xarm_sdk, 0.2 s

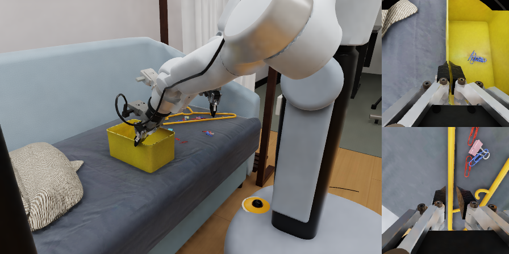R 452 -187 28, 1 1 -100, 76 -65 0, 17. L 430 307 88, 59 -1 -81, -2 -100 0, 3. Camera -156 846 484, 53 -75 -40, -82 -58 0
right.set_servo_cartesian([452.1, -186.9, 28.2, 179.9, -1.1, 49.3])
right.set_gripper_position(148)
left.set_servo_cartesian([430.5, 307.3, 88.2, -180.0, -36.1, -1.4])
left.set_gripper_position(22)

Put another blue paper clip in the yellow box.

right.set_servo_cartesian([476.3, -168.6, 47.8, 179.9, -3.2, 47.7])
right.set_gripper_position(155)
left.set_servo_cartesian([430.7, 307.6, 88.4, -179.9, -36.1, -1.4])
left.set_gripper_position(0)
